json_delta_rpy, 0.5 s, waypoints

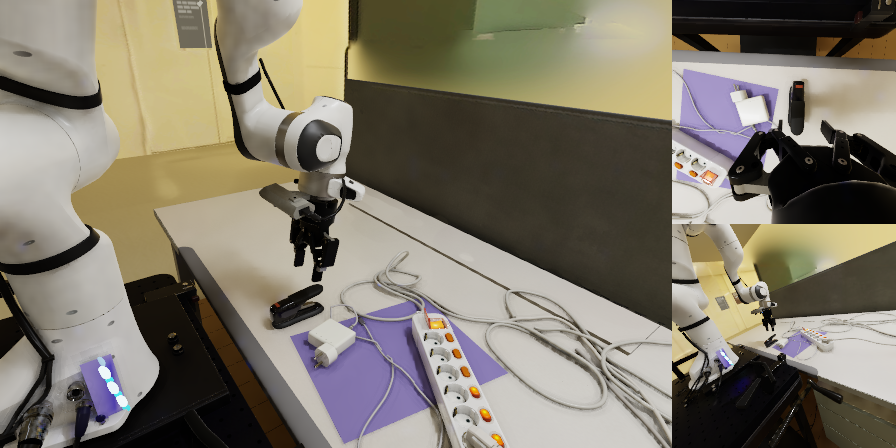R 387 77 106, -21 0 -98, -1 100 0, 70. Camera 44 -537 542, 51 75 -42, 83 -56 0

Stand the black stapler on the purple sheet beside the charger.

{"done": true}
